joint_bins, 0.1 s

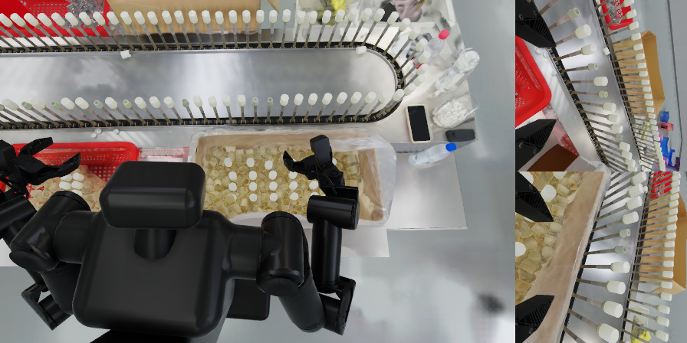R joints 31 -21 -24 -145 -6 57 43, 351 -290 343, 65 36 -67, 47 -88 -2, 103. L joints 33 7 61 -139 2 41 -76, 259 443 412, 75 -30 -59, -38 -93 0, 103. Camera 30 -177 1322, 22 2 -98, 10 -100 0

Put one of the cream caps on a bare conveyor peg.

127 120 145 125 127 136 114 255 128 128 128 128 128 128 128 255
